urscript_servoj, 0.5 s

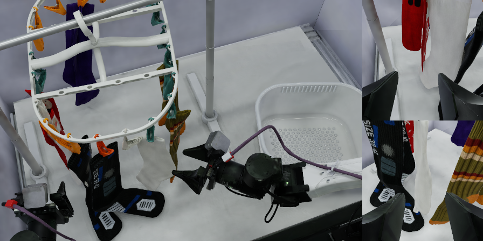R joints 68 96 66 28 22 1, 256 151 273, 70 71 -3, 71 -70 1, 50. L joints 53 68 38 27 65 1, 306 458 259, 98 -21 -1, -21 -98 2, 50. Camera -130 296 1097, 51 -18 -84, -34 -94 0
servoj([1.1830, 1.6714, 1.1532, 0.4835, 0.3788, 0.0094]) # right
rq_move(104) # right
servoj([0.9292, 1.1833, 0.6706, 0.4787, 1.1364, 0.0103]) # left
rq_move(103) # left

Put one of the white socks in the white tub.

servoj([1.1478, 1.8523, 1.3952, 0.4236, 0.3406, 0.0109]) # right
rq_move(105) # right
servoj([0.7235, 1.2129, 0.7017, 0.4877, 1.0052, 0.0031]) # left
rq_move(104) # left
